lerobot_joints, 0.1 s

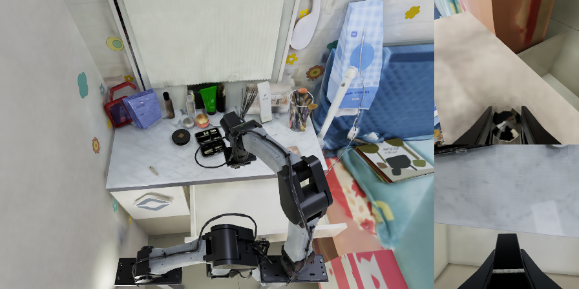R joints 26 105 81 -57 3 14, 342 -68 98, 17 3 -98, 20 -98 0, 20. L joints -87 147 36 78 -26 91, 98 -165 -102, 48 -73 -49, -2 55 -84, 26. Camera -131 -4 924, 56 1 -83, -1 -100 -2
{"right_j1.pos": 26.3, "right_j2.pos": 105.3, "right_j3.pos": 81.4, "right_j4.pos": -56.6, "right_j5.pos": 2.7, "right_j6.pos": 14.5, "right_grip.pos": 20, "left_j1.pos": -86.6, "left_j2.pos": 146.5, "left_j3.pos": 36.0, "left_j4.pos": 77.8, "left_j5.pos": -25.9, "left_j6.pos": 90.7, "left_grip.pos": 27}

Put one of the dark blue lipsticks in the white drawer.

{"right_j1.pos": 25.5, "right_j2.pos": 102.4, "right_j3.pos": 83.6, "right_j4.pos": -60.7, "right_j5.pos": 2.1, "right_j6.pos": 13.3, "right_grip.pos": 8, "left_j1.pos": -87.3, "left_j2.pos": 145.7, "left_j3.pos": 34.6, "left_j4.pos": 78.3, "left_j5.pos": -23.2, "left_j6.pos": 89.1, "left_grip.pos": 56}
